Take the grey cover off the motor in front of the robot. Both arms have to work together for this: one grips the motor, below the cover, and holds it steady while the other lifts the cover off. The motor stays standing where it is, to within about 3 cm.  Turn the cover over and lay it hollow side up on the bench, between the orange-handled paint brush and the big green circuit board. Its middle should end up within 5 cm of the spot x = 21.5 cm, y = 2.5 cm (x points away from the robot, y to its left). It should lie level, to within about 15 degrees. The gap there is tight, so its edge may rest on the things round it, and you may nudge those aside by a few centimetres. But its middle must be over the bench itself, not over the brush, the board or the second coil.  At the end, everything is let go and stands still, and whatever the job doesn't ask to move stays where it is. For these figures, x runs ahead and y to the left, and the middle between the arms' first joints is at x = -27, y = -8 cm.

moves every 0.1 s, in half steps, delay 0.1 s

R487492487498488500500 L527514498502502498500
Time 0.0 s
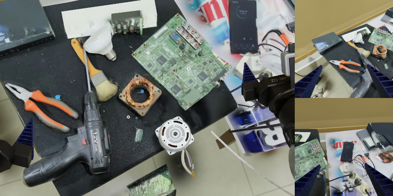C577 R569720324484555582598498520104e587689203 L440693291520558579597502474104e424668174

R475484476494476499500 L552528495505504497500
R477484474495474497500e576482509 L561530493505506495500
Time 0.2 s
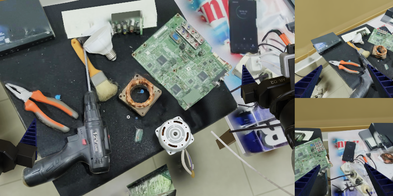C577 R567719322479556580597499526104e590688203 L443695291520557580596503474104e426669173

R473484475497476497500e575478511 L559530491505506497500
R470484471497474497500 L564532490505504497500
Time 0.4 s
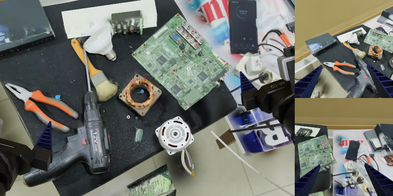C577 R565718319472558577594499535104e597686204 L449698290522555580596502472104e430671171

R467484472494474499500 L566530490503504495500
R469488473495474497500 L564530488503506495500
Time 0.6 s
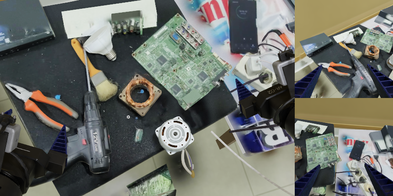C577 R561716316466560572590499544104e603684205 L455702289524554581596502470104e435673169

R468488470497474497500 L565532486505506497500
R468490468497474497500 L563536483505504497500
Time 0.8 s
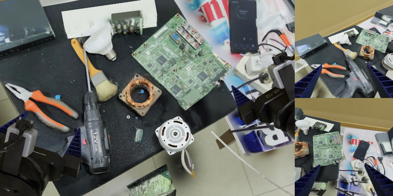C577 R557715312458562566584499554104e607682207 L463705288527551582595502468104e441674166

R468492468495474497500 L563536483503504495500
R468494468495474497500 L564536481503504495500
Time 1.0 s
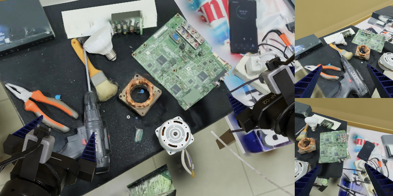C577 R555714309454563562580499560104e610681208 L468708287528550582594501467104e445674164

R468496468497474495500 L564536481503504495500
R468500468497474495500 L562536479503506495500e512490482
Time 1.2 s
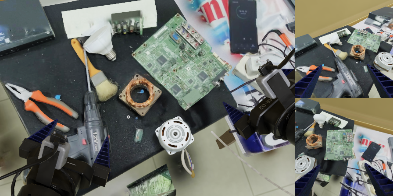C577 R551714305448565555572499569104e613679210 L476712285531547583594500465104e449674162

R466500468497472495500 L562536477503506497500e505490485
R470502469497474495500 L561538477503504497500
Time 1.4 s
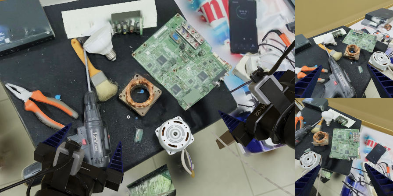C577 R547714302443567549565499576104e614678212 L482715283533545583593500463104e451673160

R470506469495474495500 L561536477503504495500
R469508466495472495500 L561538477503506495500
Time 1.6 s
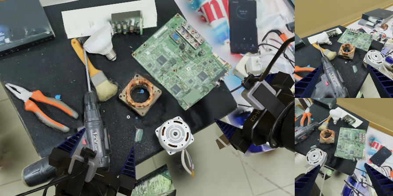C577 R545714299441568544559499581104e615677214 L487718281534544583593499462104e452673159

R473508474497476495500 L554534479503506497500
R474510472497474495500 L552534477503506497500
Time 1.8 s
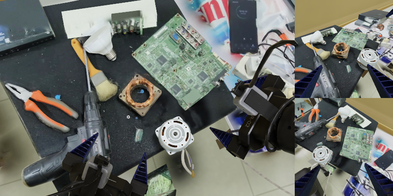C577 R541715296438569537551499586104e616676216 L493721279537542583592498460104e453672159

R470512469495470493500 L557536476505506495500
R479512477497476495500 L546532479503504497500
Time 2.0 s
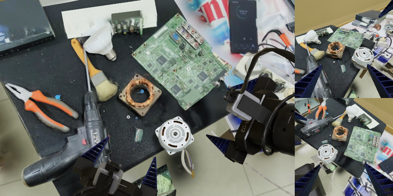C577 R538716292436572528539500592104e617675220 L499725276539539583591498458104e454673159

R482510482499478496500 L538530484501504496500
R484512480497478493500 L536526487503504495500
